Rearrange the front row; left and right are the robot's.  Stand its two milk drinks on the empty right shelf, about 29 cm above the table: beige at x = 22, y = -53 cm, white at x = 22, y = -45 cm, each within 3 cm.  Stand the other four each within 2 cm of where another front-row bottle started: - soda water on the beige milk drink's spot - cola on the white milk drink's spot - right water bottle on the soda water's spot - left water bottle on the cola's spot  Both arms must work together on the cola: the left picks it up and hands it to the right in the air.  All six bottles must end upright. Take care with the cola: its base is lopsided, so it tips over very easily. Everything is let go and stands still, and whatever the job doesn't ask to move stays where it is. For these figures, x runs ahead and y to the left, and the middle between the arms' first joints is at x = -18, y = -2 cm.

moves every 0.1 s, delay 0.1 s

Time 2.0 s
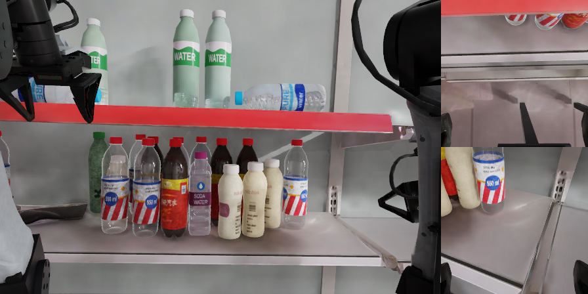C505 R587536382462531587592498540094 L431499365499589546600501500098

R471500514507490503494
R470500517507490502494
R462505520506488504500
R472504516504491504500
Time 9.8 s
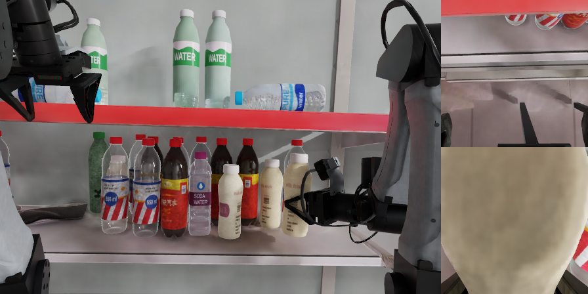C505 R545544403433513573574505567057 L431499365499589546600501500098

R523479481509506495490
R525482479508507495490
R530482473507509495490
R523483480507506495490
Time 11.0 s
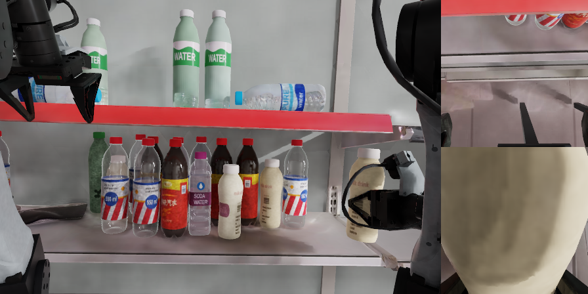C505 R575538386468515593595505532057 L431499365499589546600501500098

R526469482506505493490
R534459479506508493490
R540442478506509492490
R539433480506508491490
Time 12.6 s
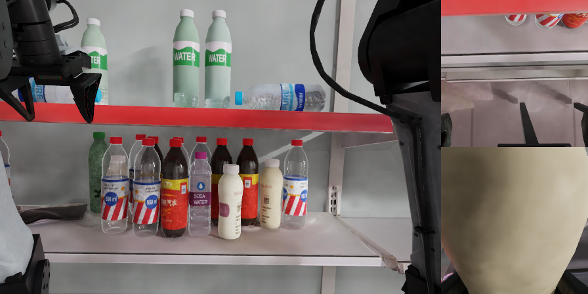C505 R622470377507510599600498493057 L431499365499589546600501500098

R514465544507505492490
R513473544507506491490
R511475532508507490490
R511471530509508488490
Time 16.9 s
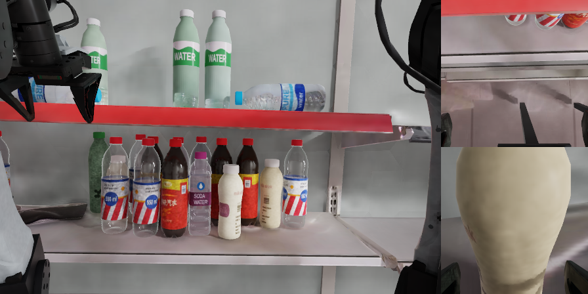C505 R631478402520511597598501480080 L431499365499589546600501500098

R491508467497495504500
R490512465496493505500
R491513459496492506500
R485517458497491505500
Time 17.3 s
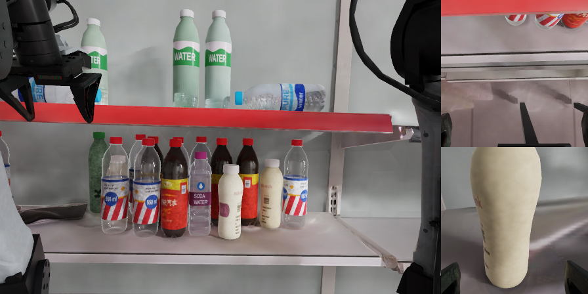C505 R631477390519513597598500480080 L431499365499589546600501500098

R476523463497488504500
R472527469498487504500
R469530482499487502500
R465534493499487500500
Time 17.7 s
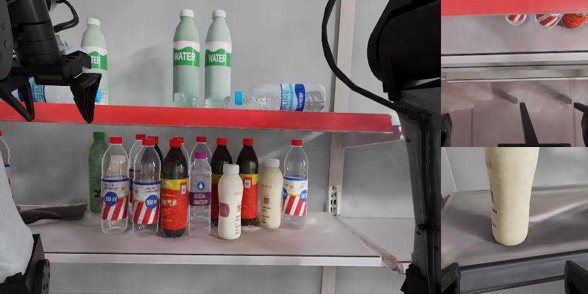C505 R627483378514515598599500486080 L431499365499589546600501500098

R466534499500487499500
R468533502500488499500
R469532504500489499500
R469533505500489499500
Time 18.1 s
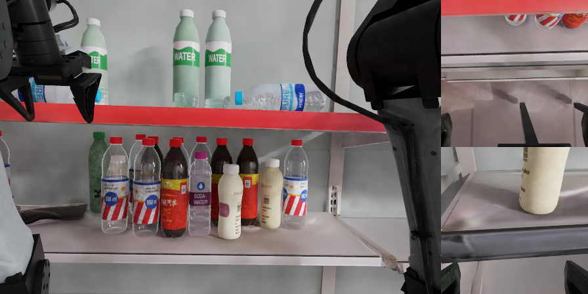C505 R618495376506517598600500494080 L431499365499589546600501500098

R470533505501490499500
R470533505501490499500
R471533505501491499500
R472532504501491499500
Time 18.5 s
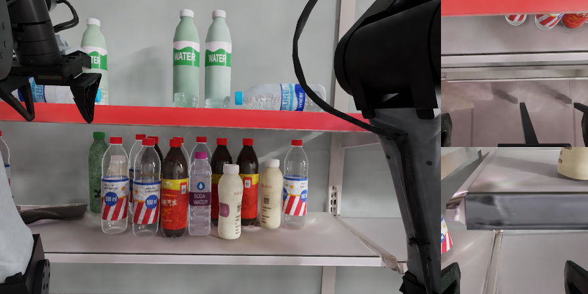C505 R608507378498519598600499502080 L431499365499589546600501500098

R473532504501492499500
R474532504500492499500
R473531505500493499500
R472530506500493499500
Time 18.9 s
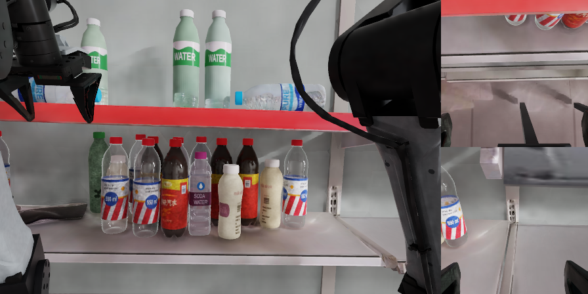C505 R599519379491520598600499510080 L431499365499589546600501500098

R473530506500494499500
R473527506501495499500
R471525507501495500500
R469523508501495500500
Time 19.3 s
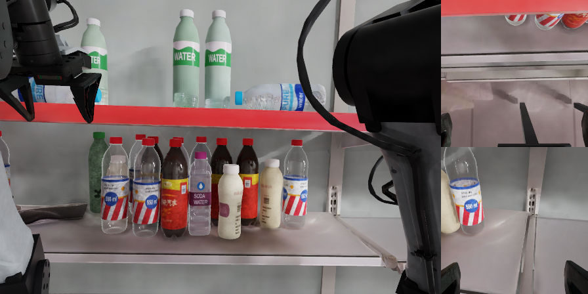C505 R588530381483520596598497518080 L431499365499589546600501500098

R468518510501496501500
R468516511500497502500
R468514511500498502500
R481508508
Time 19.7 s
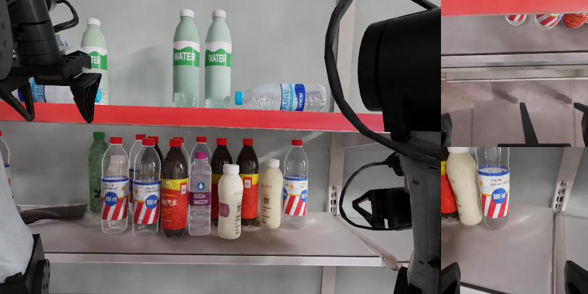C505 R575538383475521595596496527080 L431499365499589546600501500098

R481506509499501503500
R477505511499501503500
R466508512498499503500
R479508508498501503500
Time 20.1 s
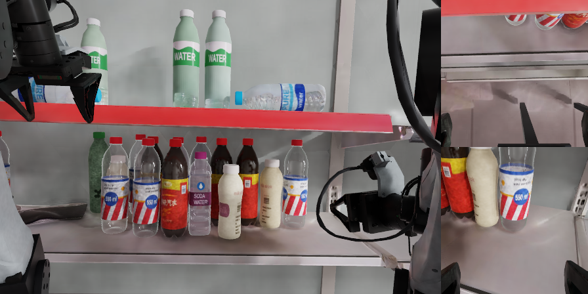C505 R564540386470521593595496532080 L431499365499589546600501500098

R482506510498503503500
R479505512498503503500
R468508514497500503500
R481507511497502503500
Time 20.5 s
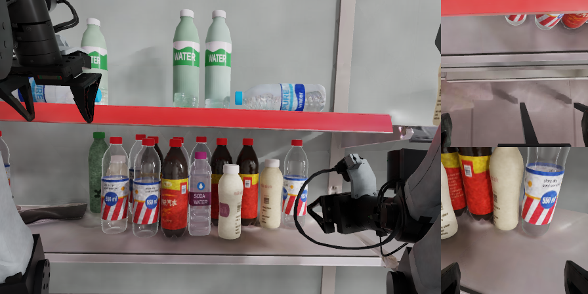C505 R553542388465521591593496537080 L431499365499589546600501500098

R484506512499504503500
R478504513501503503500
R467505514502501504500
R480501511503503504500
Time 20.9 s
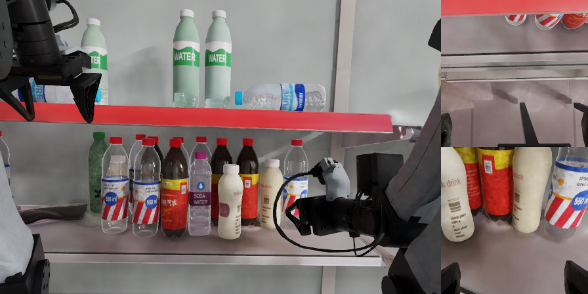C505 R542545391461524589591498540080 L431499365499589546600501500098

R484495515505504504500
R479491518507503504500
R468493521506500505500
R476489519507501505500
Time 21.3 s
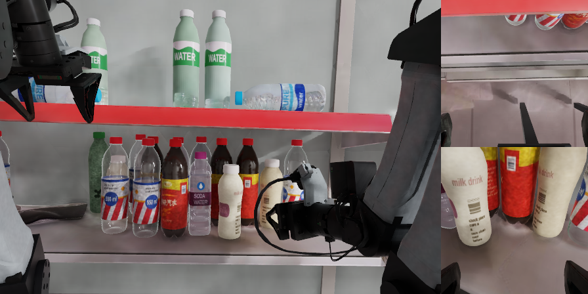C505 R533548393458523588590498543080 L431499365499589546600501500098

R480488520507503505500
R481492516506502504500
R479499514503501504500
R482500513502501504500
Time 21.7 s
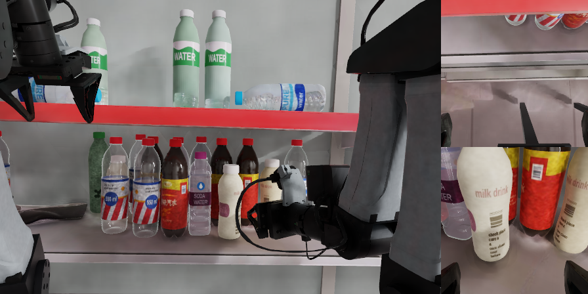C505 R524548396456519588589498545080 L431499365499589546600501500098

R486499511502501504500
R491498510502501503500
R492499509501501503500
R492500508
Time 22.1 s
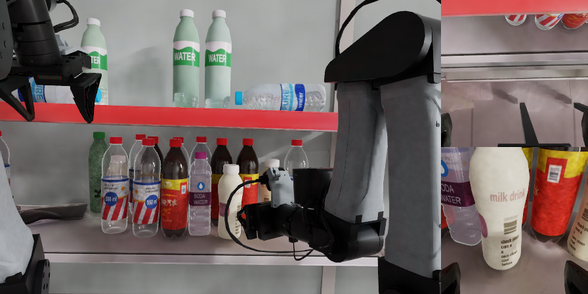C505 R519549398455518587589498546080 L431499365499589546600501500098

R491502507
R491503507499500502500
R492504507
R492503507
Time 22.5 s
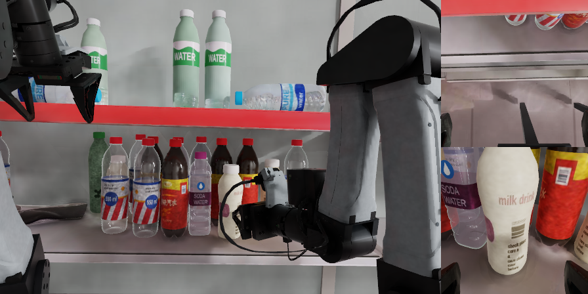C505 R516549399454517587588498547080 L431499365499589546600501500098

R494504506
R497503505
R499502506
R499502505
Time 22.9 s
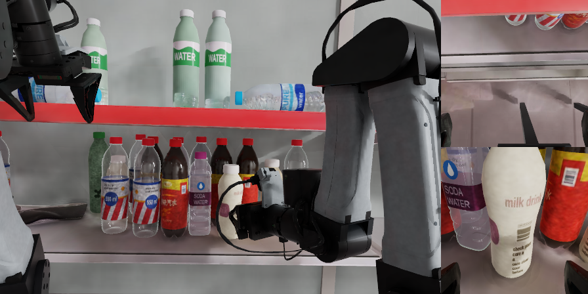C505 R515549399454517587588497547080 L431499365499589546600501500098

R499502505
R499502505
R499502505
R499503505
R499503505
R499503505
R499502505
R499502505
R499502504
R499502503
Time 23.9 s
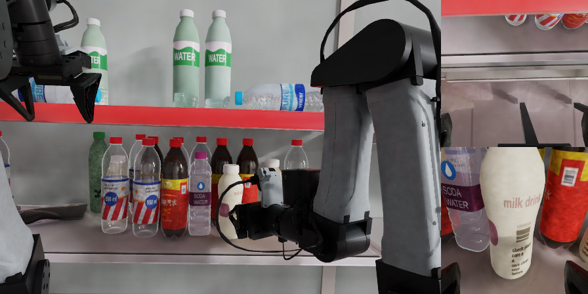C505 R514549400454517587588498547080 L431499365499589546600501500098

R499502503
R499501503
R499501503
R499501503
R499501503
R499501503
R499502502
R500502501
hold
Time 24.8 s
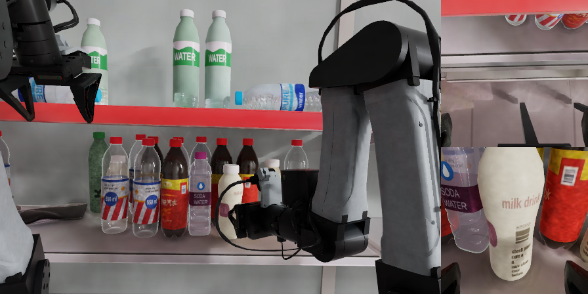C505 R514550400454517587588499547080 L431499365499589546600501500098

hold
hold
R496501508501499501500
R493503516502499501500
R487505527503499501500
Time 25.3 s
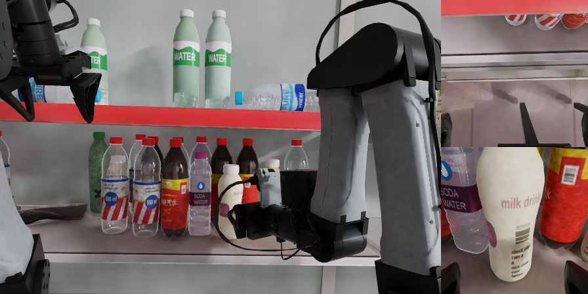C505 R514550402454517587589499547080 L431499365499589546600501500098

R484506532503499502500
R484506531502500501500
R486508528500500500500
R489506521
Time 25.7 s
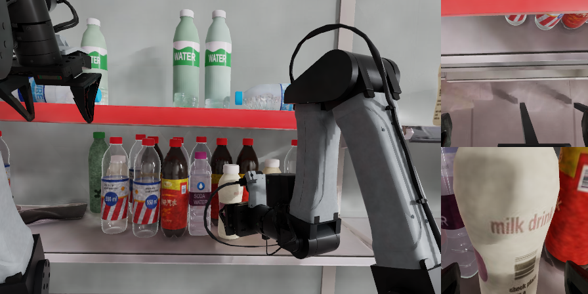C505 R508553412454514588589499546080 L431499365499589546600501500098

R491507517
R495510508496500498460
R498511502496500498460
R500512499496500498460
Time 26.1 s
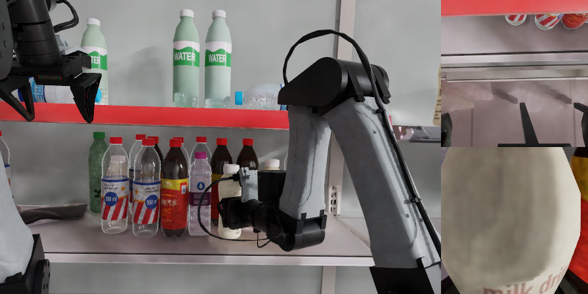C505 R505551418454511588588499547060 L431499365499589546600501500098

R500512498496500498460
R500512498496500498460
R500512498496500498460
R500491500501500500490
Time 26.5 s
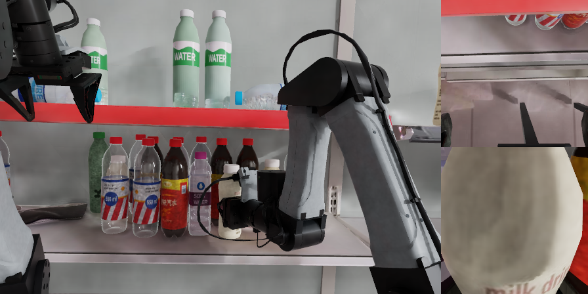C505 R505551418454511588589499546058 L431499365499589546600501500098

R499471502506500503490
R498459503509500504490
R498448503512500506490
R503450494512499506490
R508452484512499506490
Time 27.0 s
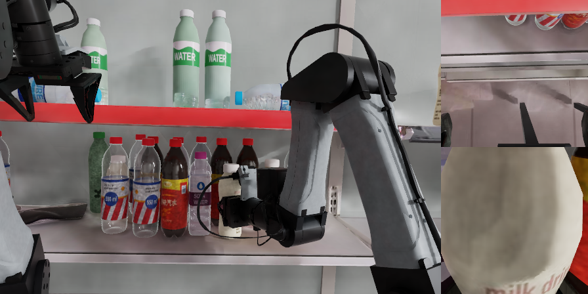C505 R506550418454513588589500546058 L431499365499589546600501500098

R515458471510502505490
R519463464508504504490
R514463474508504504490
R519462479509505504490
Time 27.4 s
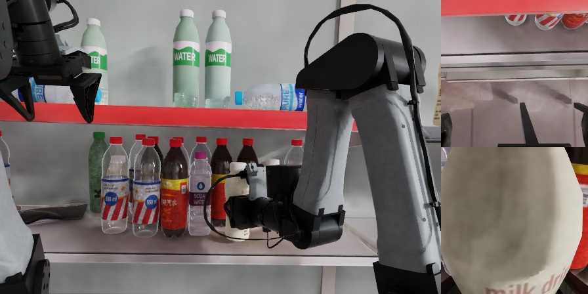C505 R510548408456516588589499545058 L431499365499589546600501500098

R526464481508507504490
R536469476506508503490
R528471484507507504490
R532472489507506503490
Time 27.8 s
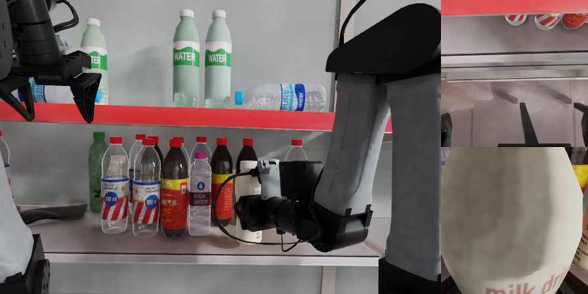C505 R517546400460517590591499541058 L431499365499589546600501500098

R535476490506504501490
R540477486505503500490
R539475485505502500490
R534476485505499499490
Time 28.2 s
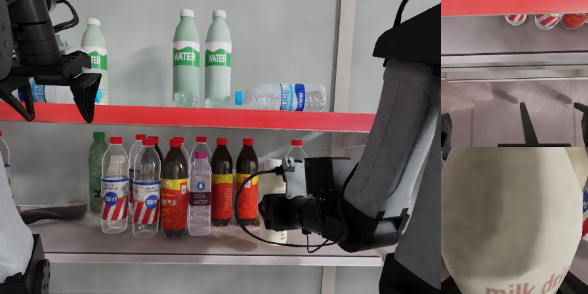C505 R530544396469519593595500532058 L431499365499589546600501500098

R534480484504499498490
R520485488503497498490
R518488488503496497490
R522488487503496497490
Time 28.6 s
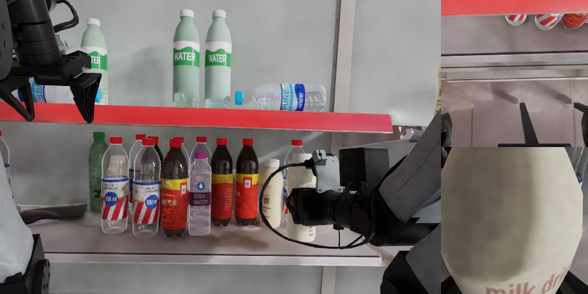C505 R543541393475520595597500526058 L431499365499589546600501500098

R531483485505497497490
R520480489507497497490
R516479489508494496490
R517478489509493495490
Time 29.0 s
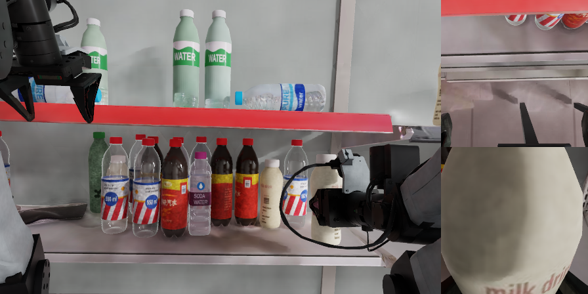C505 R555540389480523595598501521058 L431499365499589546600501500098

R529472488511495494490
R519470491512495494490
R515470492511492494490
R518469492511492493490
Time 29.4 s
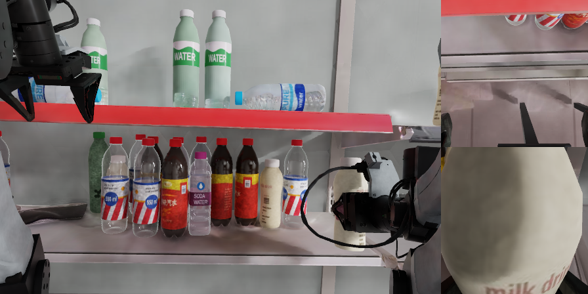C505 R566541385484523596599503516058 L431499365499589546600501500098

R529468490511494493490
R520469494511494492490
R516467493510492492490
R518466491510492492490
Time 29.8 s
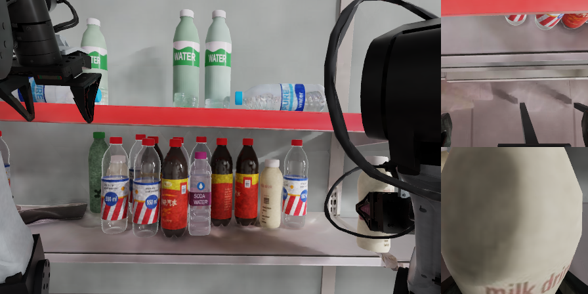C505 R576539382487522597599504512058 L431499365499589546600501500098

R527465488509494493490
R532453487509497493490
R528443487509497494490
R519427489509498493490
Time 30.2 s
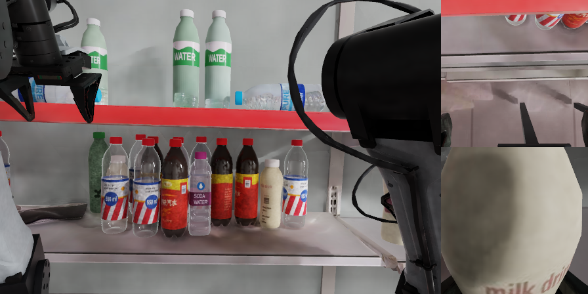C505 R589532379492519598600504507058 L431499365499589546600501500098

R510419490508498494490
R502416492506499494490
R500416492505501496490
R501422493503503499490
